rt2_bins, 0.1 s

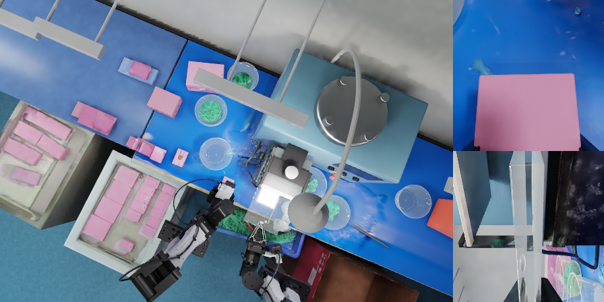R 198 -19 152, 99 12 -1, 0 -2 -100, 8. L 269 156 23, 70 0 -72, -1 -100 0, 45. Camera 307 173 1174, 9 4 -100, 40 -92 0

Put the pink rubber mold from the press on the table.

0 128 128 128 128 128 128 255 128 128 127 129 128 128 158
